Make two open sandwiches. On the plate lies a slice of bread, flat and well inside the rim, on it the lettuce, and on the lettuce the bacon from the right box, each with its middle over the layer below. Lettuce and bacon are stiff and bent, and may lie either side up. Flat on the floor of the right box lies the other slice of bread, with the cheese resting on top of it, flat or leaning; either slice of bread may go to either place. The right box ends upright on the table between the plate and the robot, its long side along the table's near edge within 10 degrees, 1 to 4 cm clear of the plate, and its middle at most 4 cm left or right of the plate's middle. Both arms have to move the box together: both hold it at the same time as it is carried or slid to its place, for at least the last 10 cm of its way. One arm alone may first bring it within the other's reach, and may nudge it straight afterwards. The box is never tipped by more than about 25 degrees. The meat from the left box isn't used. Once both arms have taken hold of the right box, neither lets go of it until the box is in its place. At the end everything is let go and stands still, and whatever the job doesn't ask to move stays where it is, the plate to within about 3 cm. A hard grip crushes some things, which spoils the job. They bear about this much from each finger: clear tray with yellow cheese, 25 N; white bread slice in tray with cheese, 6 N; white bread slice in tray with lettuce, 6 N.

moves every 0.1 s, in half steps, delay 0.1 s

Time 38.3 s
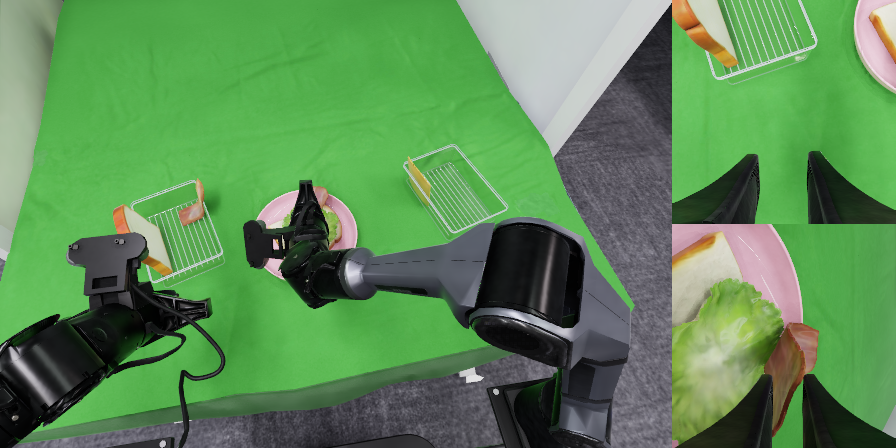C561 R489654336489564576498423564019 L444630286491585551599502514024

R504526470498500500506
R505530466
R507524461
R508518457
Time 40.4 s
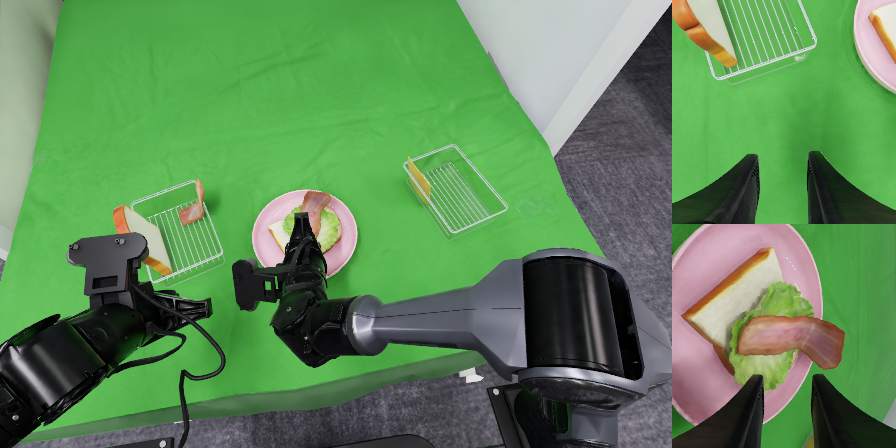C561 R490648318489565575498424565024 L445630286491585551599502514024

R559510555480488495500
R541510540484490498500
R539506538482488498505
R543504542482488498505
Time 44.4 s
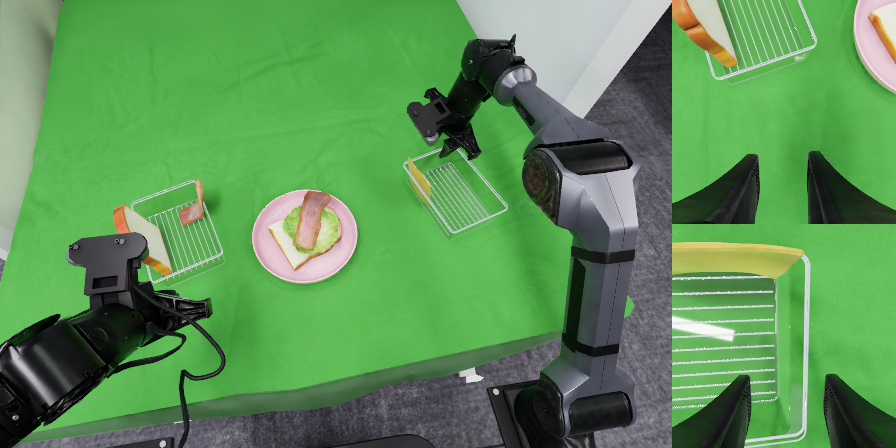C561 R555659378489599507457488590037 L445630286491585551599502514024

R499508506
R499508506
R499506504
R499504504
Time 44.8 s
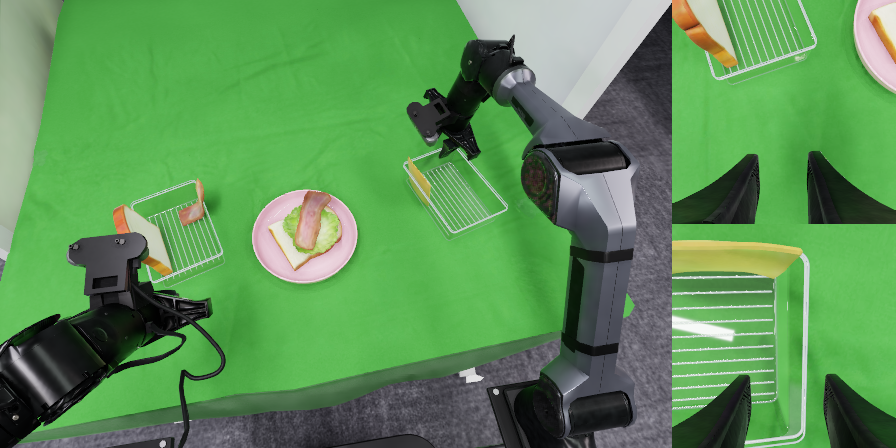C561 R555659378489599507457489590037 L445630286491585551599502514024

hold
hold
hold
hold
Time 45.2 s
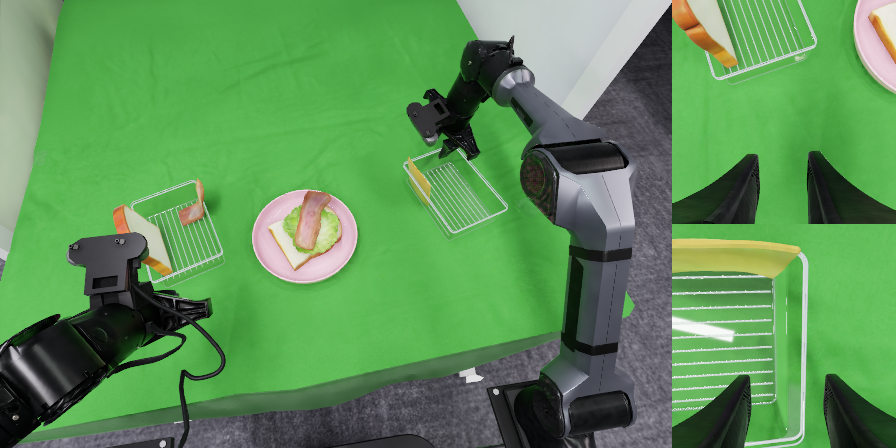C561 R555660379488599507457489590037 L445630286491585551599502514024

R501520506
R500536512
R500534512500498500500
R500532512
R499526510
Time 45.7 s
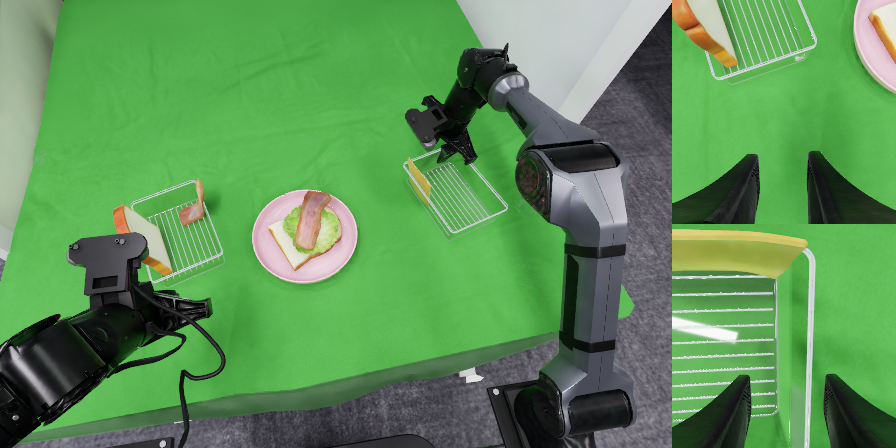C561 R555665379489599505456491589037 L445630286491585551599502514024

R497526510
R497520508
R497518504502500500495
R498520502500500500495
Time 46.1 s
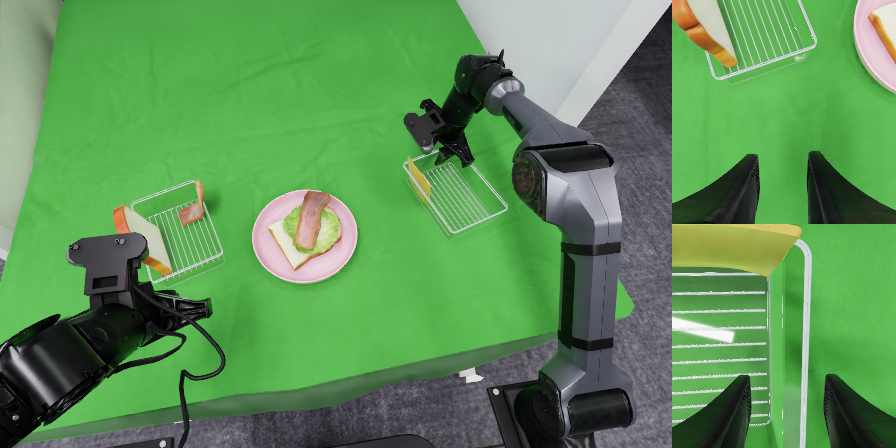C561 R555668380488599507456489589036 L445630286491585551599502514024

R496522499500500500495
R496524499
R496524499
R496518499
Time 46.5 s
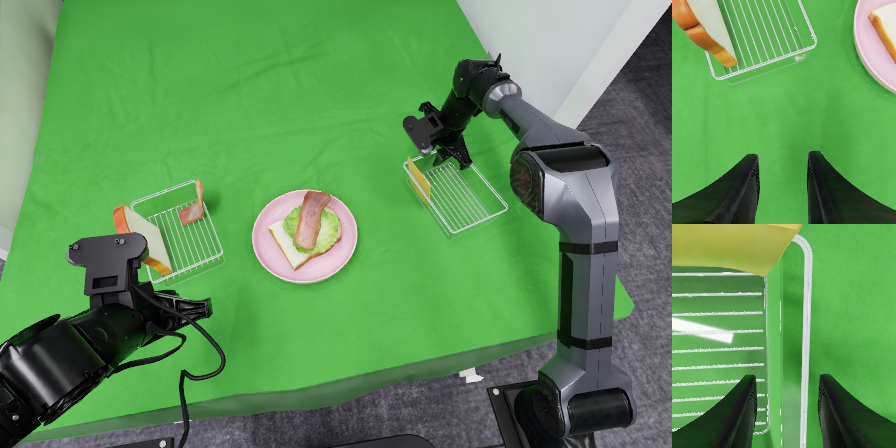C561 R555671381488599507457489589031 L445630286491585551599502514024

R496512497500500500495
R496508497500500500495
R496506497500498500494
R496506497500498500494
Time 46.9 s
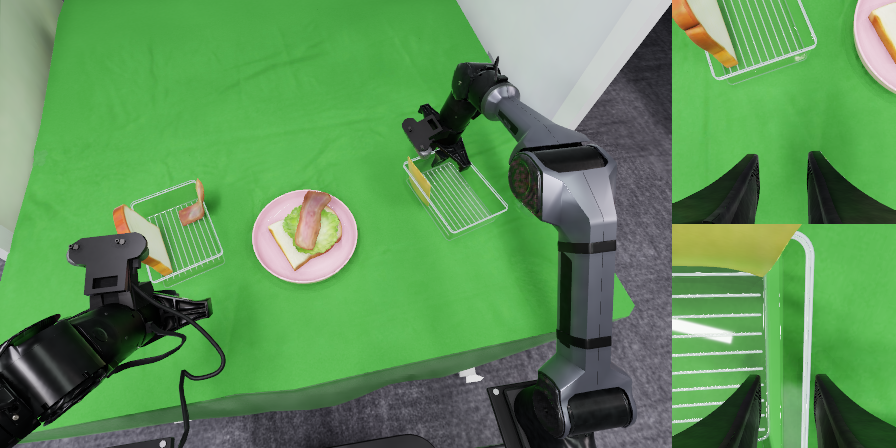C561 R555672381488599507457489589025 L445630286491585551599502514024

R497506495500500500494
R497504495500500500494
R498502498500500500494
R498496502500500500494
